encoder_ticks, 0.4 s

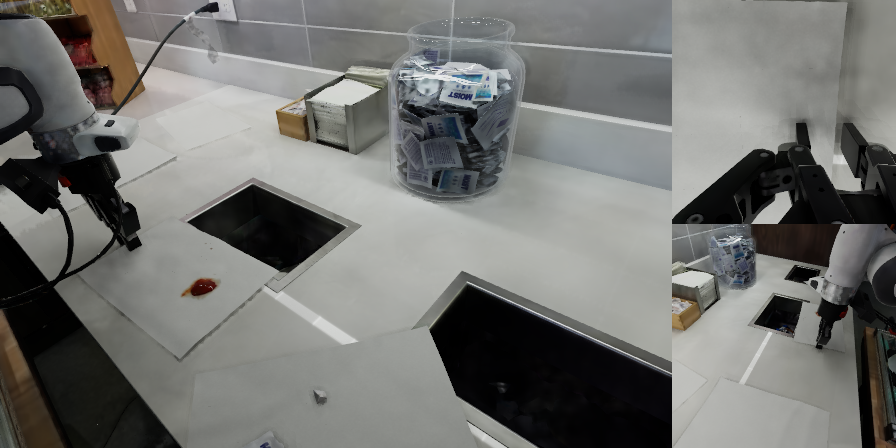R joints 6 -12 8 -169 3 158 3, 326 75 14, 1 0 -100, -12 99 0, 30. Camera 232 -577 411, 52 61 -60, 70 -70 -10
2117,1914,2136,129,2086,3849,2082,30

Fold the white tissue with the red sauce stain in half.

2115,1914,2139,130,2084,3845,2084,0
